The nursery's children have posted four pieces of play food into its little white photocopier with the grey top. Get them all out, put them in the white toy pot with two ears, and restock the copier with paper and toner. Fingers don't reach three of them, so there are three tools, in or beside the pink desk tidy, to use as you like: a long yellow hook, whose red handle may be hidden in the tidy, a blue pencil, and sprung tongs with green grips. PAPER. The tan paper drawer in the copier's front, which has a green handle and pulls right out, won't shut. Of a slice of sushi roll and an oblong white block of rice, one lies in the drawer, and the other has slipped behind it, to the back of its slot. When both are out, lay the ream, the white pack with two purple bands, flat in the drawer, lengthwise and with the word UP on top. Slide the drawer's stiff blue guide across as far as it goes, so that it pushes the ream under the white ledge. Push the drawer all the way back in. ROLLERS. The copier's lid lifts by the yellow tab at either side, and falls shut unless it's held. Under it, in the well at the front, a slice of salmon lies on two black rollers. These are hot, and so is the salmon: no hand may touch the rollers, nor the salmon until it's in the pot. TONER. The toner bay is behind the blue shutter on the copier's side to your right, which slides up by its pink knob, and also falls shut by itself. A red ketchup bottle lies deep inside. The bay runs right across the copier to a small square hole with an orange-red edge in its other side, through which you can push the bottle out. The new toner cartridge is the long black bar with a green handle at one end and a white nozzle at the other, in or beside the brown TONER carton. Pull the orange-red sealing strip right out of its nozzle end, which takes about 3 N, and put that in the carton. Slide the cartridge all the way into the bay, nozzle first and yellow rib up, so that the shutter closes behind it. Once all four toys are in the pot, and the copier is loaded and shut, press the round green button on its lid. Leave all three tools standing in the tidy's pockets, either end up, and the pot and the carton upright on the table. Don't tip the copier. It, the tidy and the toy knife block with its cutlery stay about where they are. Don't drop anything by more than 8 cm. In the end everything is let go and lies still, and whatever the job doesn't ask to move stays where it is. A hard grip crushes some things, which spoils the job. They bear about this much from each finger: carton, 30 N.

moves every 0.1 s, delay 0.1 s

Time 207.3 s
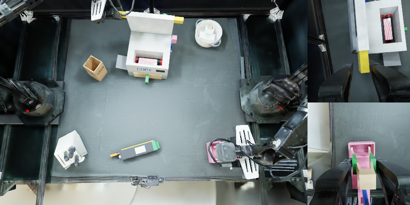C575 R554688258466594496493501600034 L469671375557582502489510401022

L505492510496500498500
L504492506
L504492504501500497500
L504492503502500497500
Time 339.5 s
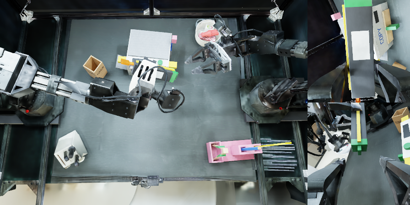C575 R524671327406507467478561576057 L491666323517570570468571437040

hold
R487501494500501499500
R476500489
R480501489
R481502492
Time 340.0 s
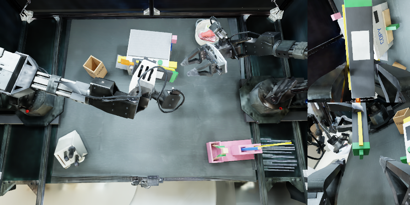C575 R519670324406507467478561576057 L491666323517570570468571437040

R480502496
R484503496
R486503496
R487503498
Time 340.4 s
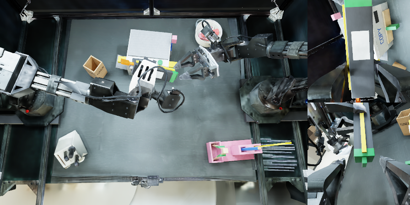C575 R513670322406507468478561576057 L491666323517570570468571437040

R490502498
R492502497
R492502498
R492502498
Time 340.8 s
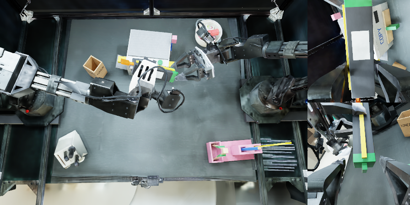C575 R510671321405507468479561576057 L491666323517570570468571437040

R495502499
R495502499
R495502499
R495502498
